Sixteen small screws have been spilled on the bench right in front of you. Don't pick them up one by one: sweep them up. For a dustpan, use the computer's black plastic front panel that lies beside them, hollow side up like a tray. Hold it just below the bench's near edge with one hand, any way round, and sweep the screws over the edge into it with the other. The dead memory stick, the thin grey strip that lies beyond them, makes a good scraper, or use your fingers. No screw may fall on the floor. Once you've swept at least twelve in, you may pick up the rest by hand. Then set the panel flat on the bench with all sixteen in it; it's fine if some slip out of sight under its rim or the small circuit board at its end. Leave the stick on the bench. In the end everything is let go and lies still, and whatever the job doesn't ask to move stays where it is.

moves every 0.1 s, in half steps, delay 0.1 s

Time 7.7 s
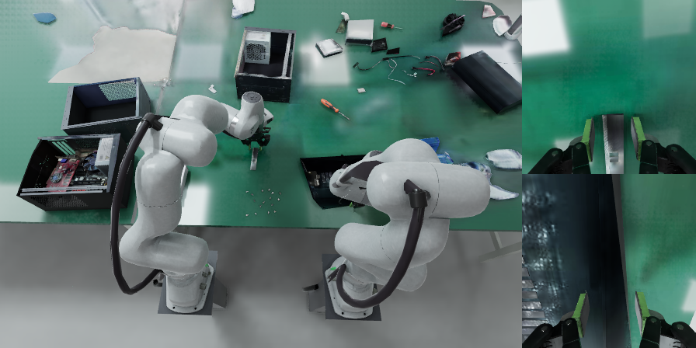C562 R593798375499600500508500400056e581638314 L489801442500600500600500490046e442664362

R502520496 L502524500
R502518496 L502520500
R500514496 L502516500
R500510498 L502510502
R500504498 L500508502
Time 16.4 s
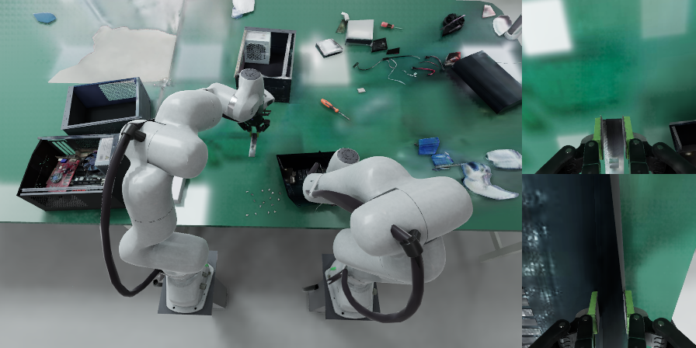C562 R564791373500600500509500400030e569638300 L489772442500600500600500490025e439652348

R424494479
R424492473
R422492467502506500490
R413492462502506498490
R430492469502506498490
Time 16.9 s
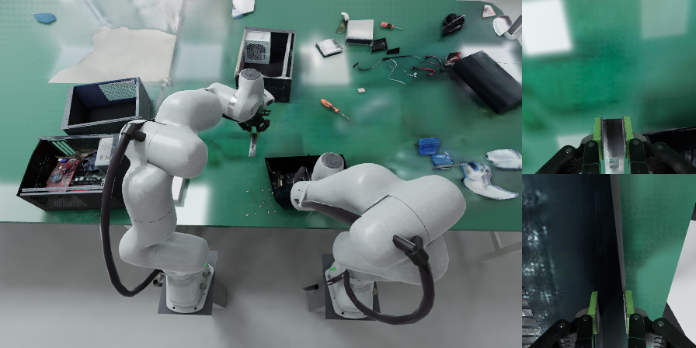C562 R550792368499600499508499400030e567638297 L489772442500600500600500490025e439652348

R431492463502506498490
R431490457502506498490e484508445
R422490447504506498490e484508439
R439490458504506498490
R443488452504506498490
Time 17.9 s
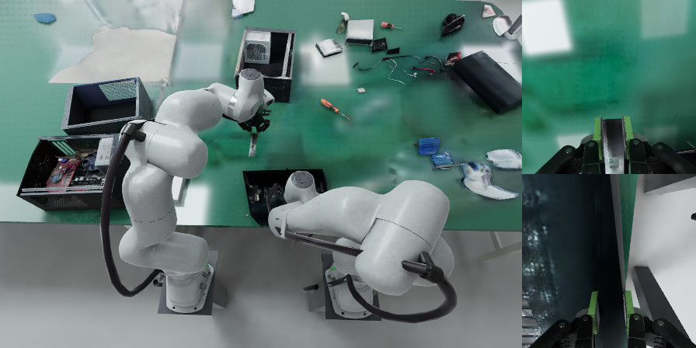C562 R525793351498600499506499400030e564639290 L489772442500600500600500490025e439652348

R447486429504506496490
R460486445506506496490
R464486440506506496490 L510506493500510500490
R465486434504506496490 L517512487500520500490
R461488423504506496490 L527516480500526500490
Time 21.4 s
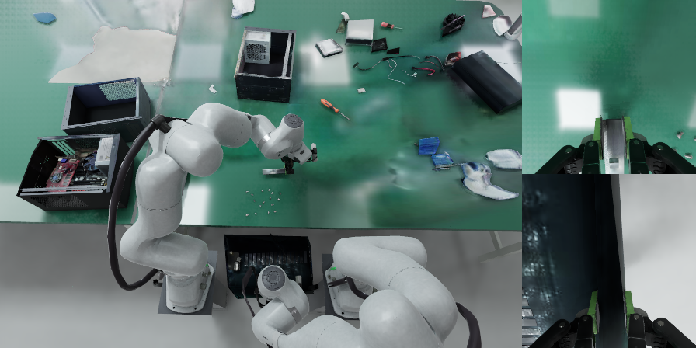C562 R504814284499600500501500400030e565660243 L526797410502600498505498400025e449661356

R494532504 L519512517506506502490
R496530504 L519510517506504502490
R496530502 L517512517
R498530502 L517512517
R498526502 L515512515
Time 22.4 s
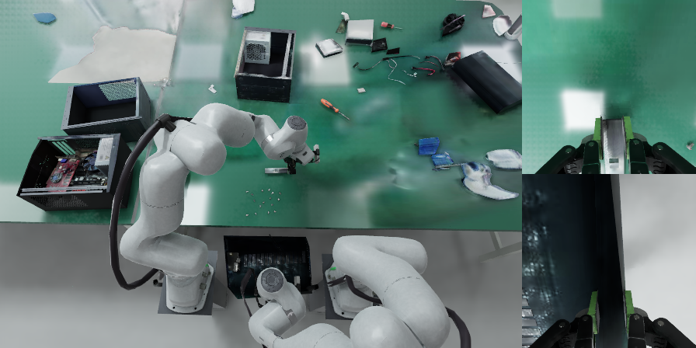C562 R503819284499600501502501400030e562667238 L529800412502600500502500400025e451663358

R498510502 L496494498
R498508504 L496494498
R498504504 L496494498
L496494498
L496494498
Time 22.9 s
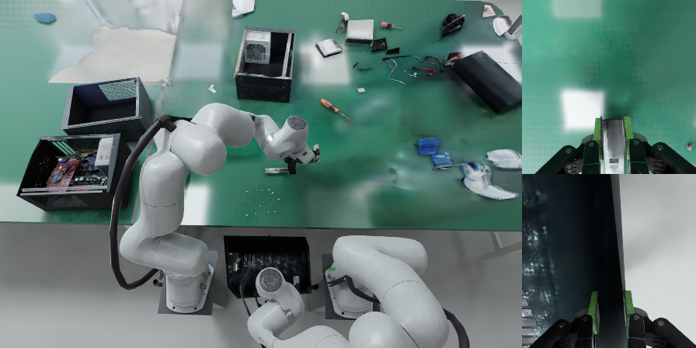C562 R503821285500600501501501400030e562670236 L529800412502600500503500400025e451664358

R502498496 L496494498
R504498496 L496494498
R504498496 L496494498
R504498496 L496494498
R504496496 L496496498
R502496496 L496496496
R502496496 L496498496
R502496496 L496500494
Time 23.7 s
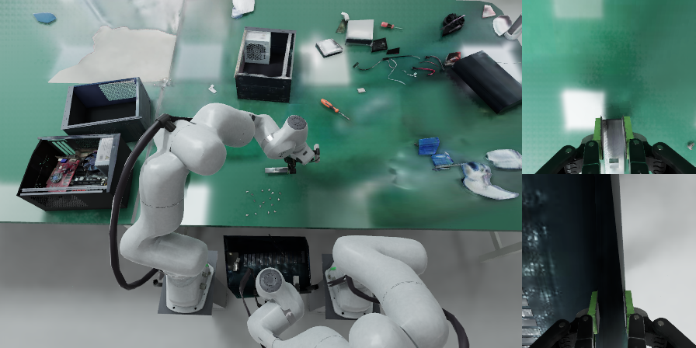C562 R503821285500600501502501400030e562670235 L529799412502600501503501400025e451663358

R502496496 L496500494
R502496496 L496502494
R502496496 L496500496
R502496496 L496500496
R502496498
R502496498
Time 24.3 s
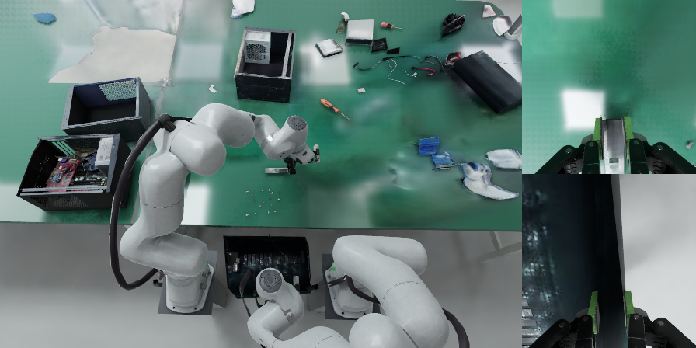C562 R503821285500600501502501400030e562670235 L529799412501600500502500400025e451663358

hold
hold
R502498502
R502498504
R502498506
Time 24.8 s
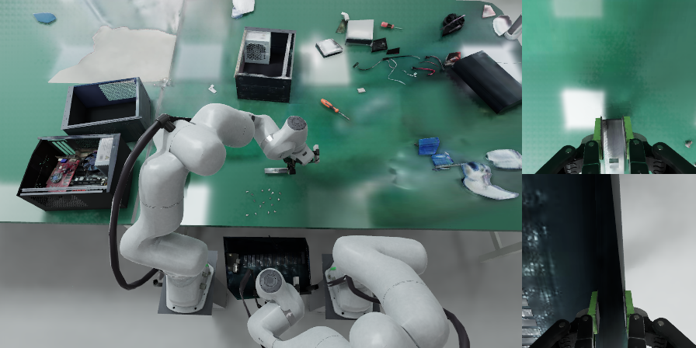C562 R503821284500600501502501400030e562670236 L529799411501600501502501400025e451663358

R502498504
hold
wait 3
R501500512 L501504486
R502500522 L502508472
R502500530 L501508456
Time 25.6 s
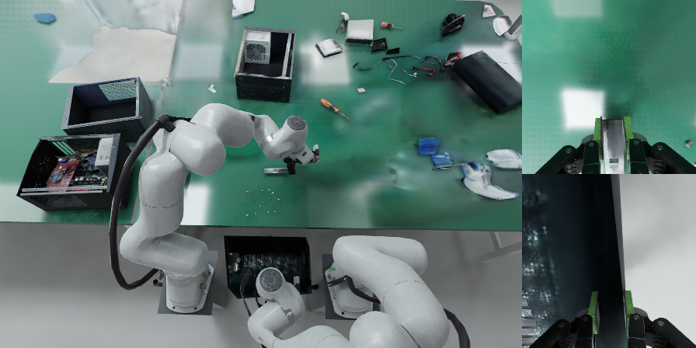C562 R503821285500600501501501400030e562669236 L528799411501600500503500400025e450663357

R500500536 L504504448
R499502538 L507498459
R497504540 L506494476
R495504540 L507492489
R495506540 L508494495
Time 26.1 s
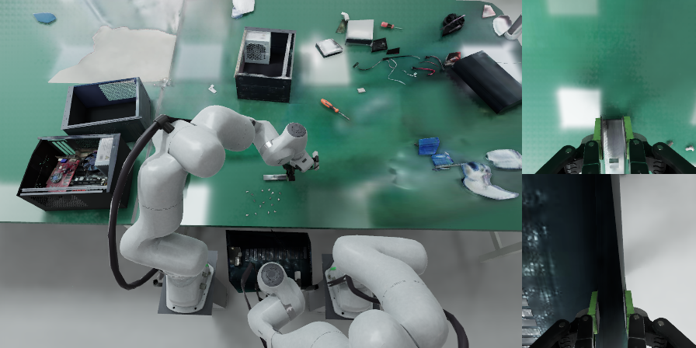C562 R504820290500600502500502400030e561669237 L527801404500600499503499400025e451661356

R495506540 L510496495
R495508538496496500490 L512498495
R494510528 L512498495
R493510519 L512498495
R493510513 L512496495
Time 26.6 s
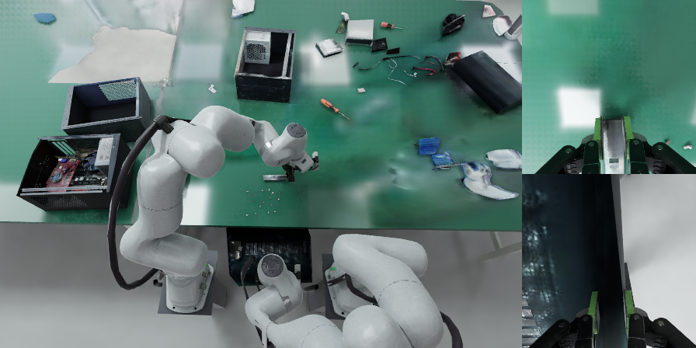C562 R504819296500600502500502400030e557669238 L527800403500600499503499400025e450661355

R495510508 L512496495
R494510506 L511500483
R494510506 L512504471
R495510510 L511508455
R493508513 L510510447
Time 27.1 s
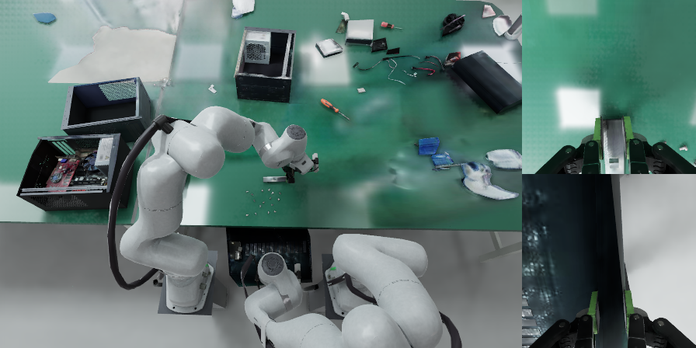C562 R504819295499600500501500400030e557669238 L527801401500600499503499400025e451660355

R493508513 L508506441
R492506507 L506500441
R492504503 L506494441
R492502499 L504492440
R496502496 L504492440
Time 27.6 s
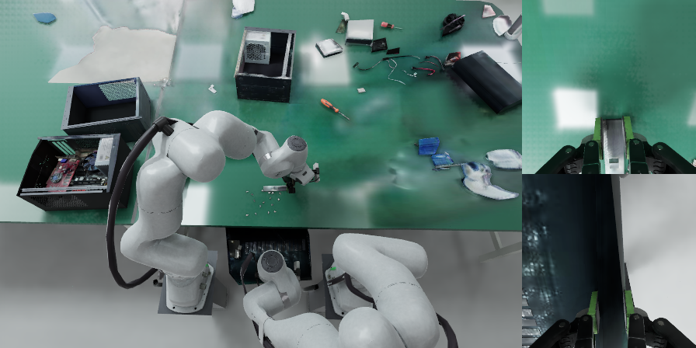C562 R504820297499600501502501400030e556671237 L527803390500600498503498400025e452658352

R500500496 L506494441
R504500496 L506492441
R504500496 L506494441
R504500496 L506492441
R504500496 L506492441
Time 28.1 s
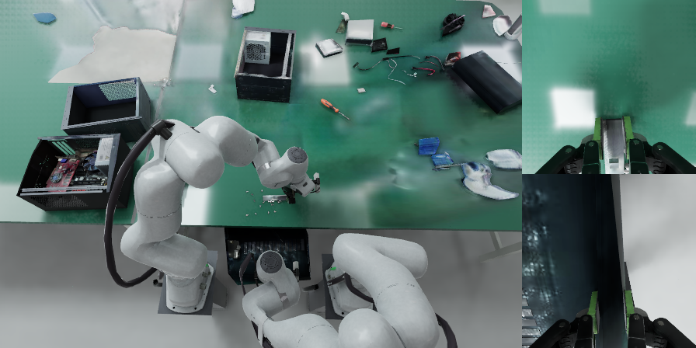C562 R503820297499600501502501400030e555672237 L527803379500600499503499400025e452655347

R504500498 L508492439
R504500498 L508492439
L508494439
L508494439
L508494439
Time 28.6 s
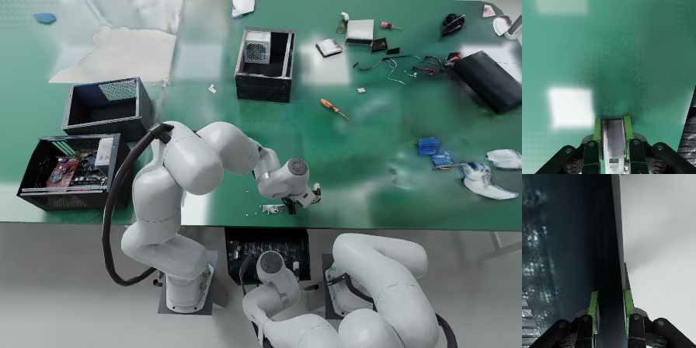C562 R503820297499600501502501400030e556672237 L526803367500600499504499400025e453652343

L508494439
L508494439
L508494439
L508494437
L508494437
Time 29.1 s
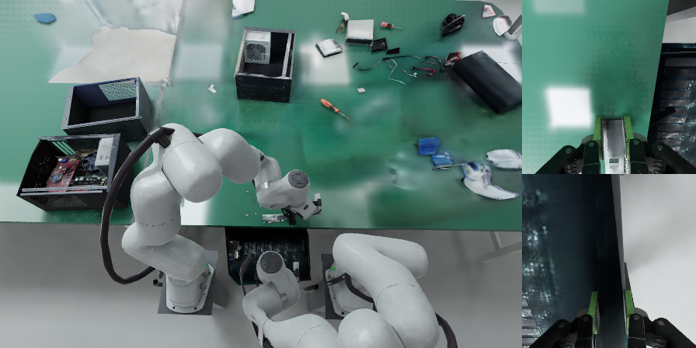C562 R503820297499600501501501400030e556672237 L526803356500600499504499400025e454650338

L508492435
L508492435
L507470461
Re495492508 L505450488
Re495490508 L496452534
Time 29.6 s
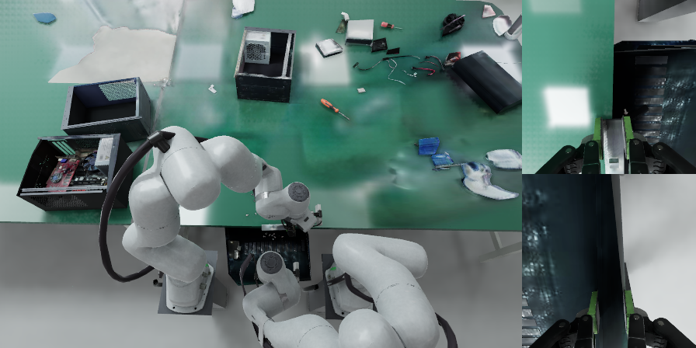C562 R503820297499600501502501400030e556672236 L526802346500600499503499400025e454648334

L485462569
L478476584
L478486586498500496490
L480492586
R500498496 L482492589
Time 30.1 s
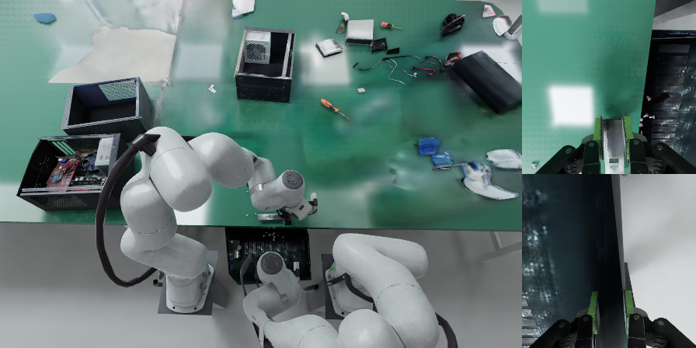C562 R504821297499600502502502400030e556672236 L521798358500600501504501400025e449646332

R500498496 L497492568
L503492570498500496490
L505492574
L500494588
L505496572
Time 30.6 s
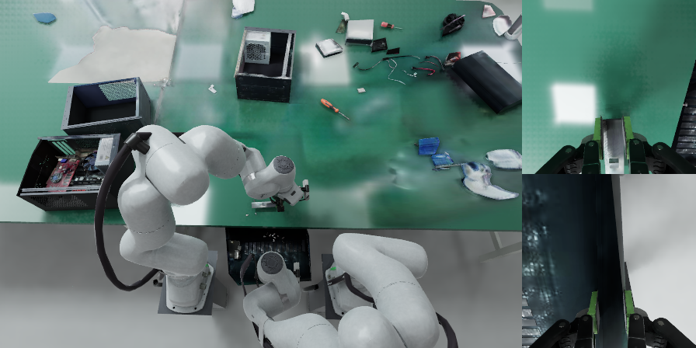C562 R503820297499600501501501400030e555670237 L514797371500600502506502400025e446646335

L505502576496502496490
L505506578494502496490
L504508588494502496490
L511510571492502495490
L511514575492502495490
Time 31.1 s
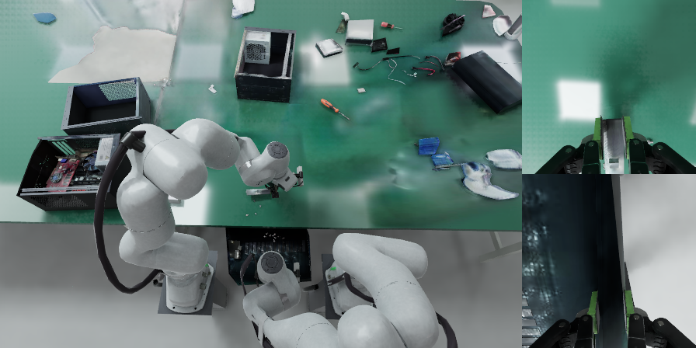C562 R504820297499600500501500400030e555670238 L509795385499600504507504400025e443646337

L510516580492502495490
L506514588492502495490
L511514575494502494490
L513516571494502494490
L514516561494502494490
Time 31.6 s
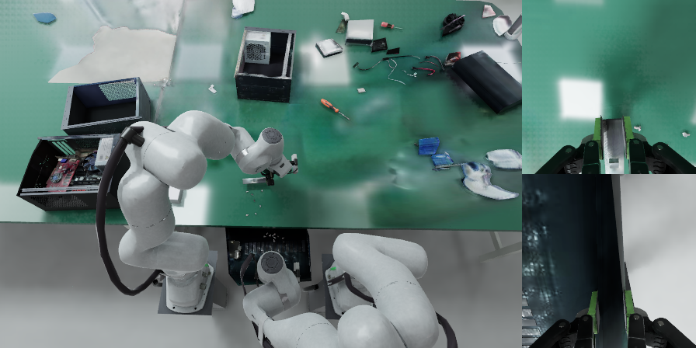C562 R504820297499600501501501400030e555670238 L504795398499600503508503400025e441649343

L514516557494502494490
L516514553494504494490
L515514547494504494490
L519514541494504494490
L520520535494504494490
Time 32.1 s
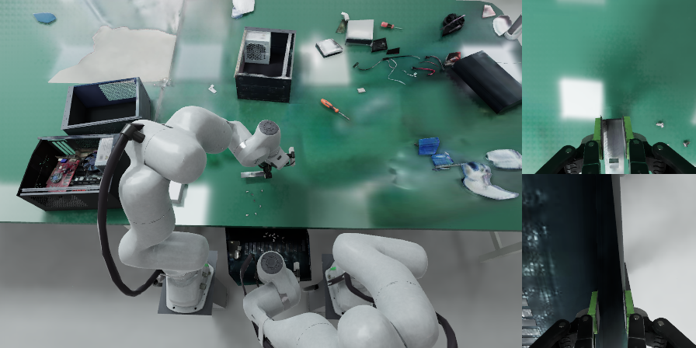C562 R504820297499600501502501400030e555670238 L502795406499600502509502400025e440650346

L520524531496504494490
L520528529496504494490
L520528529496504494490
L522526529496504494490
L524524526498504494490
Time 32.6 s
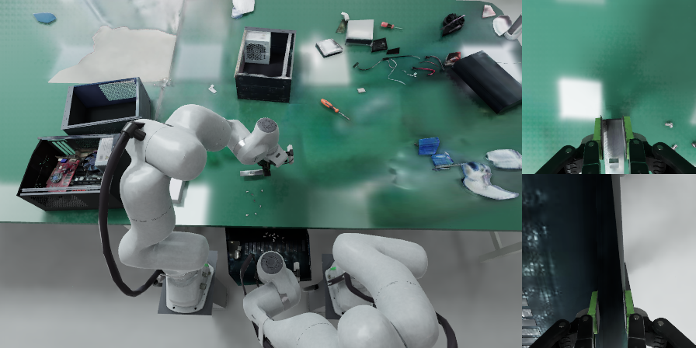C562 R504820297499600501502501400030e555670238 L501796408499600501509501400025e440652348

L524520524498506494490
L526518522498506496490
L525516520498506496490
L525516520498506496490
L523516520498506496490
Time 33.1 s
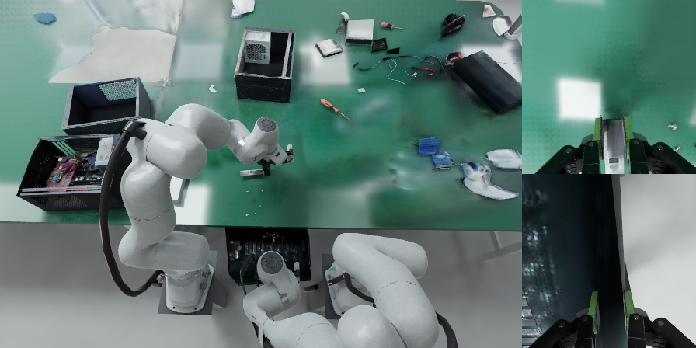C562 R504820297499600501502501400030e555670238 L501797409500600501510501400025e440653350

L521516517498504496490
L517514511
L508510505
L504502502
hold
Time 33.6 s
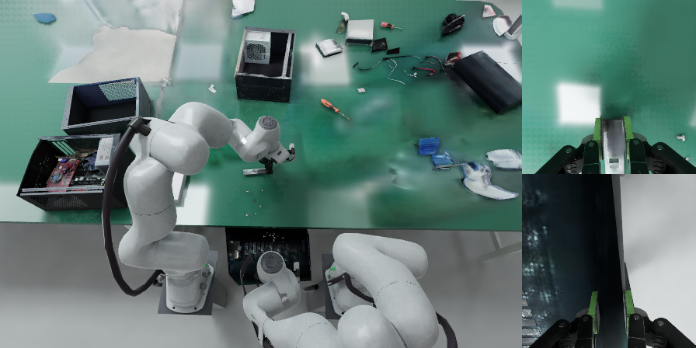C562 R504820297499600501501501400030e555670238 L504800412502600499508499400025e440656353

L496492498
L494492498
L494494498
L494494498
L494494498
L494494498
L494494498
L494492496
L497498482502506502490
L500502466500512500490
L500504448500510500490
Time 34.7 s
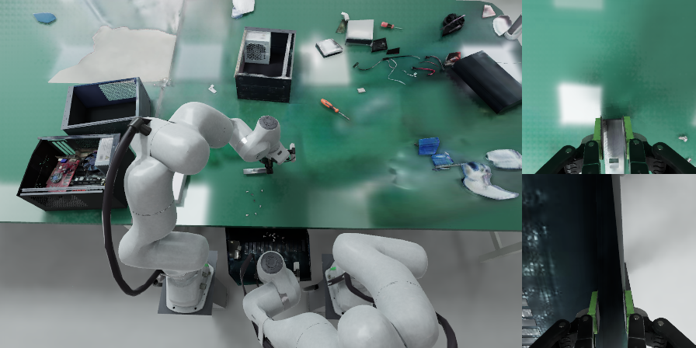C562 R504820297499600501501501400030e555670238 L505800412502600500506500400025e440656353

L500504438500508500490
L501500450
L500496466
L501496480
L503496488
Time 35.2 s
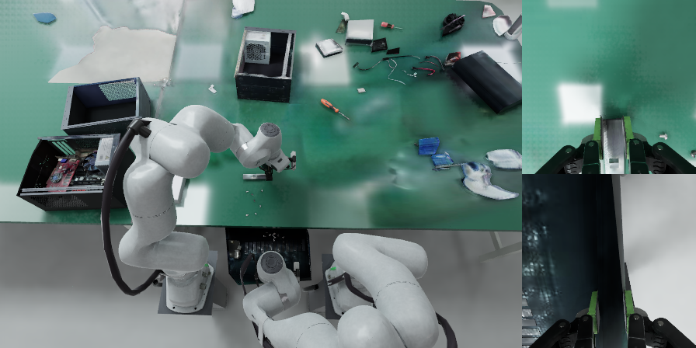C562 R504820297499600501501501400030e555670238 L504800404500600499501499400025e441654351

L503498490
L505498488
L505500488
L503498488
L503498490
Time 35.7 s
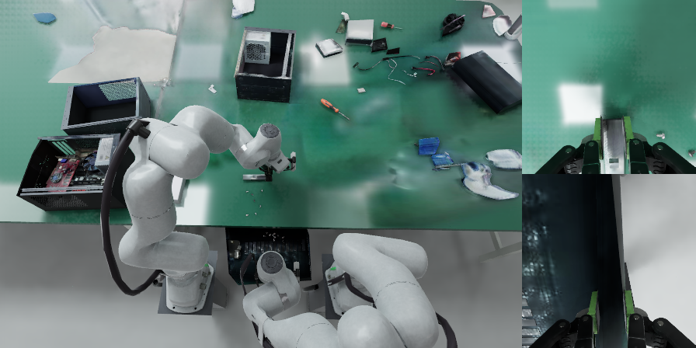C562 R504820297499600501501501400030e555670238 L504800404500600500501500400025e441653350

L503498490
L502502478
L504506466
L503510450
L502510440
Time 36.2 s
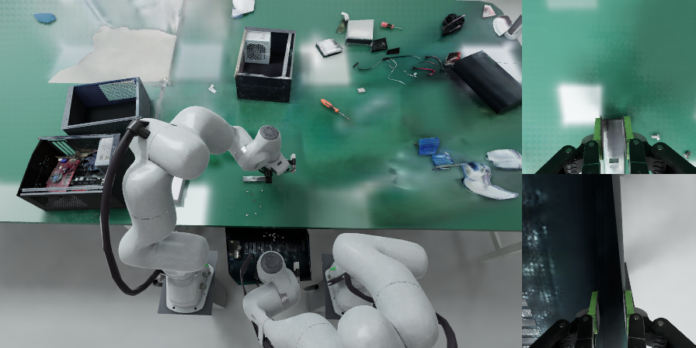C562 R504820297499600501502501400030e555670238 L504801401501600499501499400025e441653349

L499506434
L499500434
L497496434
L497494434
L497494434
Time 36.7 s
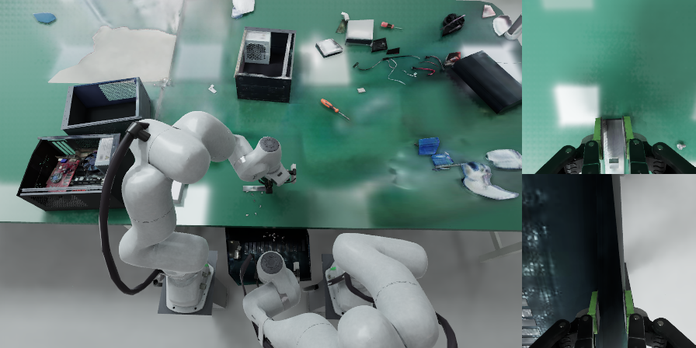C562 R504820297499600501502501400030e555670238 L504803390501600499501499400025e442651346

L497494434
L497492434
L497494434
L497494434
L497494434
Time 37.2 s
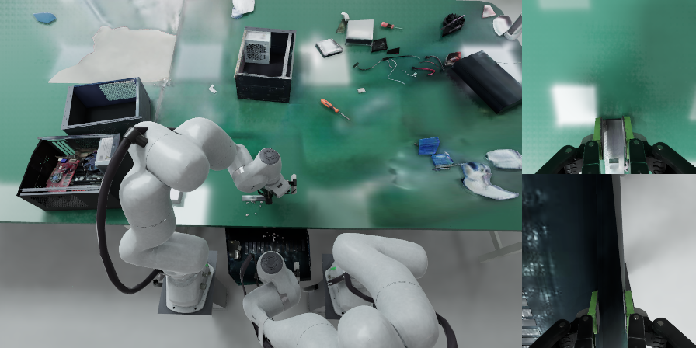C562 R504820297499600501502501400030e555670238 L504803378501600499501499400025e443648341

L497494434
L497494434
L497494434
L499494434
L499494434
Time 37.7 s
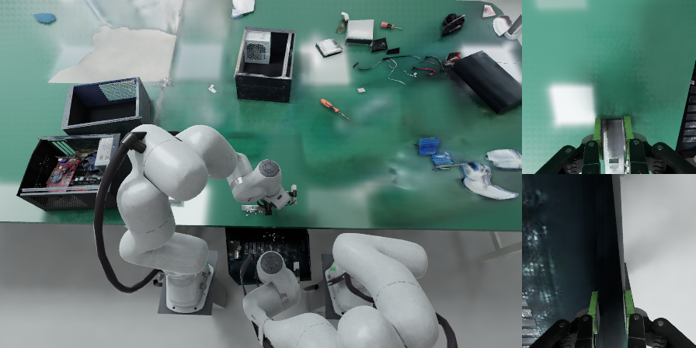C562 R504820297499600501502501400030e555670238 L503803366501600499501499400025e444646336

L499494432
L499494432
L497494432
L497494432
L499494432500494498490
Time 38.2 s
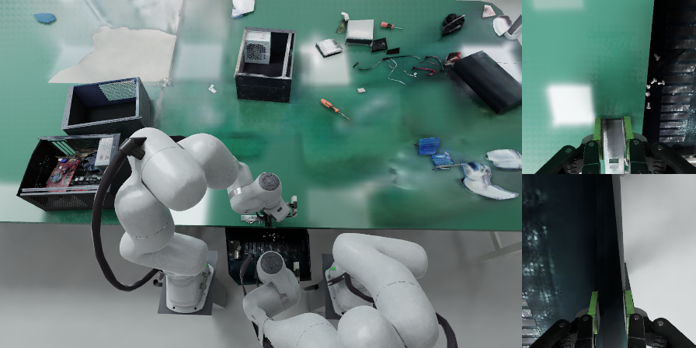C562 R504820297499600501502501400030e555670238 L503803355500600500500500400025e445644330

L500480442500494498490
L501466454500494498490
L498460504
L490458557506500500490
L485470569506498500490
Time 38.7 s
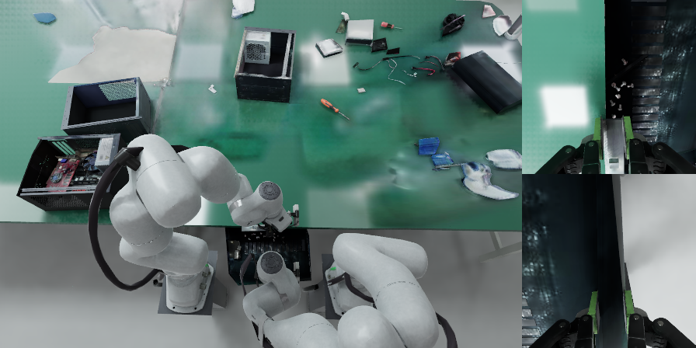C562 R504820297499600501502501400030e555670238 L504800346501600498502498400025e445641322

L491480579
L502490582
L506492594
L511496577
L516502579494502498490
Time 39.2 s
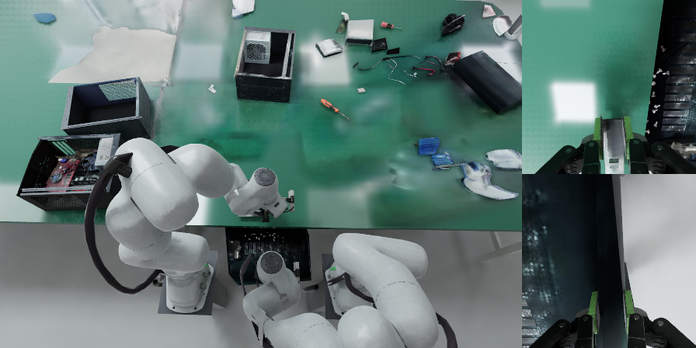C562 R504820297499600501502501400030e555670238 L500796361501600503503503400025e443640320

L519510579492502497490
L520514589492502497490
L521516575490502497490
L521520579490502497490
L520520583490502497490
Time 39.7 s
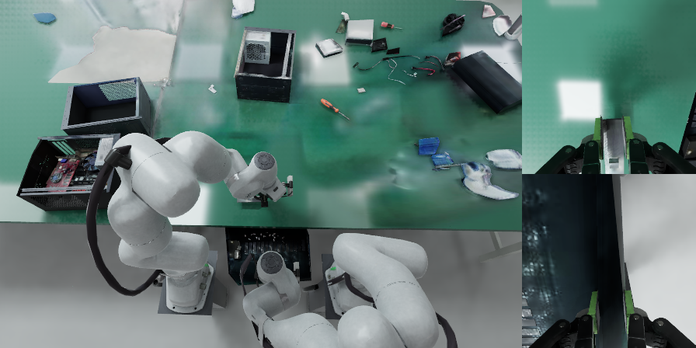C562 R504820297499600501502501400030e555670238 L499794376500600504503504400025e441642327

L519518595490502497490
L519518579490502497490
L518520583492502497490
L518522587492502497490
L517520597492502497490
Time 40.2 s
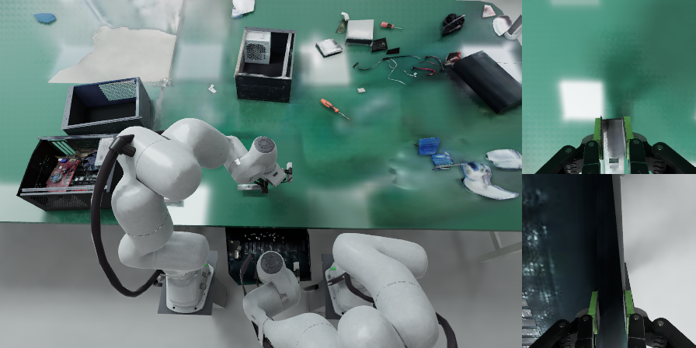C562 R504820297499600501502501400030e555670238 L499794390500600503503503400025e440645335

L516520581492502497490
L516522585492502495490
L516524589492502497490
L515524599494502496490
L514524583494502496490
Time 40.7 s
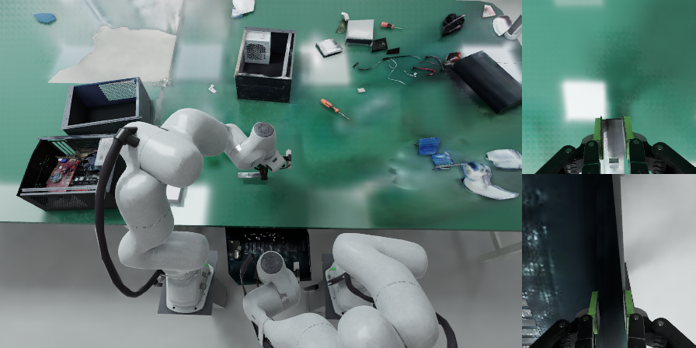C562 R504820297499600501501501400030e555670238 L499793405500600503503503400025e439649343

L514526585494502496490
L512526589492502497490
L511524601494502496490
L512524587494500496490
L512526589494500496490
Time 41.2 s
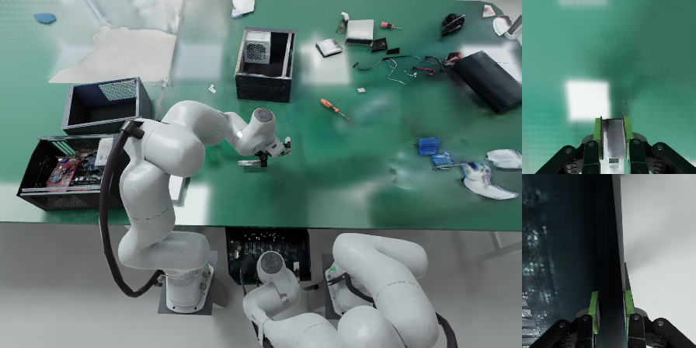C562 R504820297499600501501501400030e555670238 L499793420500600503503503400025e438653351

L512528591492502497490
L511528599494502496490
L510528588494502496490
L510530582494502496490
L511530571494502496490
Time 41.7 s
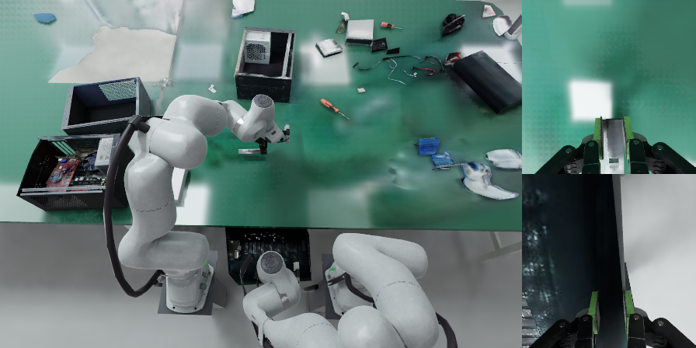C562 R504820297499600501501501400030e555670238 L498793434500600503503503400025e438659358

L511530565494502496490
L510528559494502496490
L510528551494502496490
L509528541494502498490
L508534534494502498490
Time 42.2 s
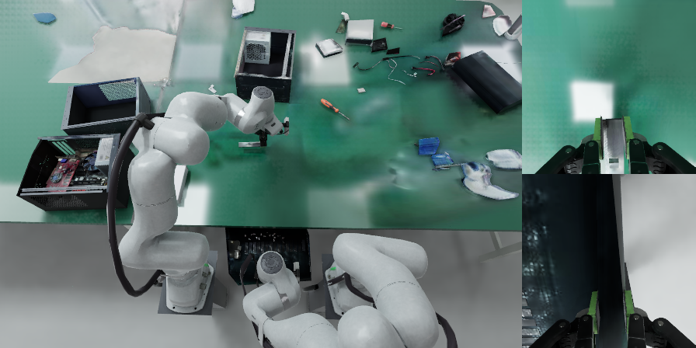C562 R504820297499600501502501400030e555670238 L499793444501600502503502400025e438664363

L510538527
L510542523
L510544523
L510546523
L510540521
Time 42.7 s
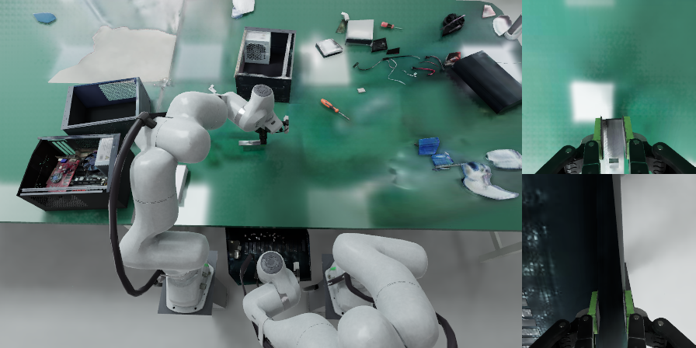C562 R504820297499600501502501400030e555670238 L498795447501600502503502400025e438667365

L509536517
L509530513
L509528511
L509526511
L507526512
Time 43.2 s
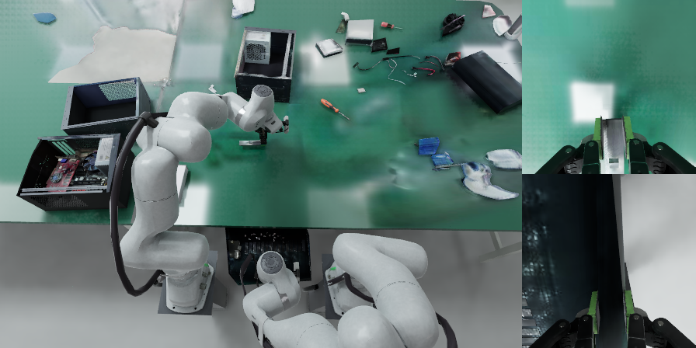C562 R504820297499600501502501400030e555670238 L499797448501600501503501400025e438668366

L507526510
L507520508
L504512506
L502502502
L500494500
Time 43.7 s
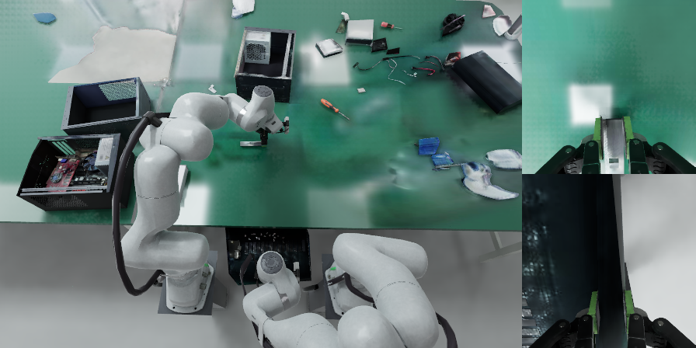C562 R504820297499600501502501400030e555670238 L500801449501600499502499400025e438672369

L498492498
L498492496
L498494494
L496494494
L496494494
L496494494
L496494494
L496494494
R499500480 L496504494
R499502460 L498516494
R498502440 L498518494
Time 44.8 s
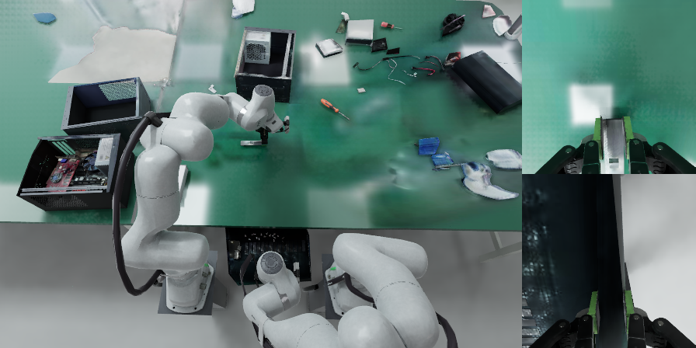C562 R503820296499600501501501400030e556670237 L500800450501600500502500400025e439672369

R501504428498498500490 L498516496
R503490432 L500514498502498498514
R504474438 L500512500
R503444460 L502510502502498498518
R504416474 L502508502502498498512
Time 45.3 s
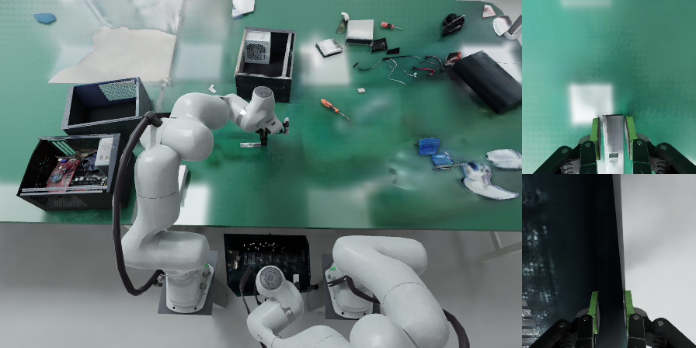C562 R502820286499600502502502400030e563669236 L499801449501600499502499400035e438672369

R509398483492500501490 L504484502
R521392487488500499490 L504460502
R533404486486500497490 L494426500
R539420485486500497490e568406608 L484396499
R539430489488500495490e579440573 L458382495
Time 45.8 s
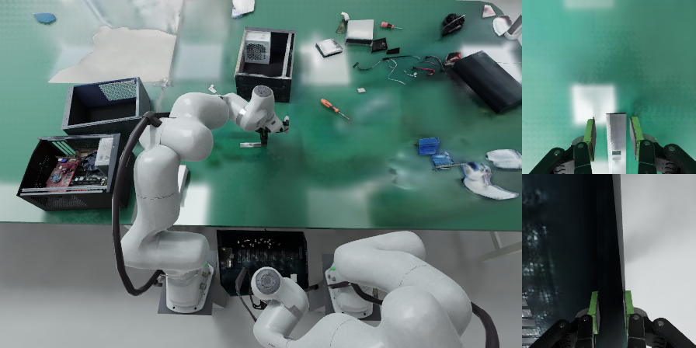C562 R498801285497600504502504400030e574656246 L500798450502600502502502400043e438670368

R536434500492500495490 L437382488
R532452534498498494490 L427398481494500498500
R527470568 L428414475492500497500
R522484593504498496490 L440430472492500497500
R521494607504498494490e475506490 L456444473492500497500
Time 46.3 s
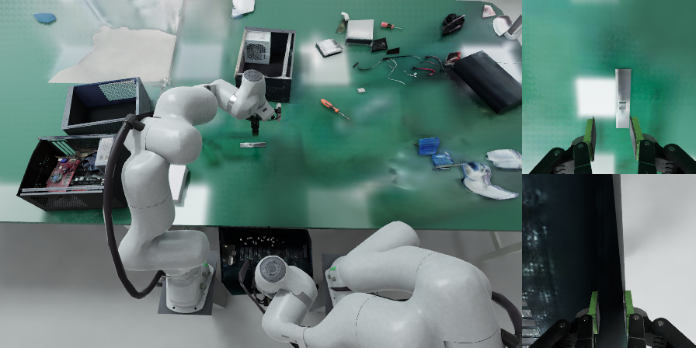C562 R501790286496600498501498400030e586649255 L488780453500600503503503400043e433661360

R520500613502496494490e457504493 L468454474492502497500
R520502617502496494490 L476458474492502495500
R518502619502494494490 L486468475492502495500
R520504617502494494490 L494476476494502494500
R520506611500494494490 L500482478494500494500
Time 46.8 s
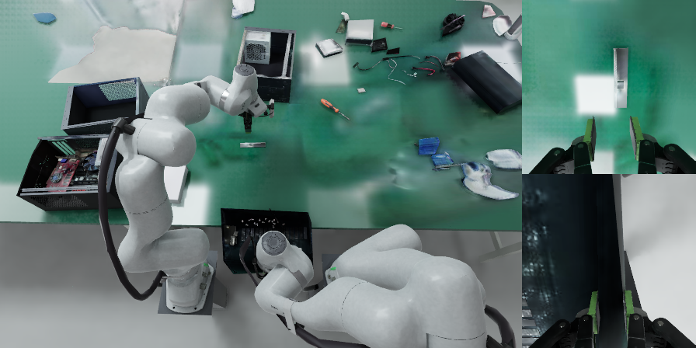C562 R502788304496600499500499400029e580649255 L482774452499600503503503400043e430657356

R519508605498496494490 L504484478494500494500
R517508603496496494490e421482552 L505484480494500494500
R511510597494494496490e420478566 L503484482494500494500
R507510596494494498490 L501486484496502496500
R506512594492494499490 L499488490
